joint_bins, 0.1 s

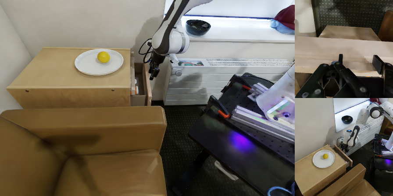R joints -3 54 11 -115 19 178 -70, 587 86 115, 16 18 -97, -79 61 -1, 60. Camera 107 619 654, 47 -51 -72, -69 -72 6

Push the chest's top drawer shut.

130 131 129 134 128 127 129 184
